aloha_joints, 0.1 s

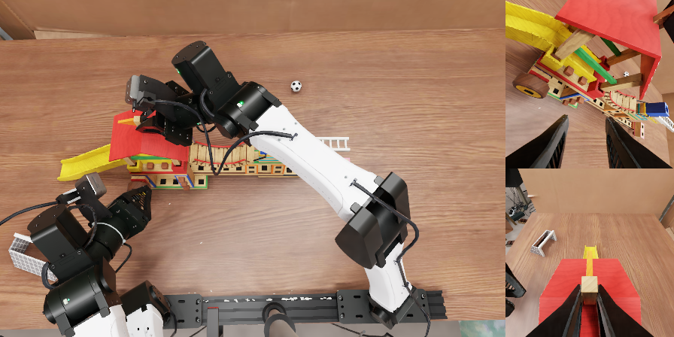R joints 45 122 118 -35 -37 -25, 332 232 278, 2 88 -48, 100 -1 2, 11. L joints 29 32 36 -48 38 -20, 216 251 208, 79 -27 -55, 21 -73 65, 37. Camera 27 32 872, 34 0 -94, -2 -100 -1
[0.509, 0.566, 0.630, -0.835, 0.664, -0.351, 0.41, 0.793, 2.121, 2.053, -0.603, -0.644, -0.445, 0.12]

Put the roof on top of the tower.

[0.509, 0.566, 0.630, -0.835, 0.664, -0.351, 0.41, 0.794, 2.119, 2.042, -0.592, -0.636, -0.438, 0.00]
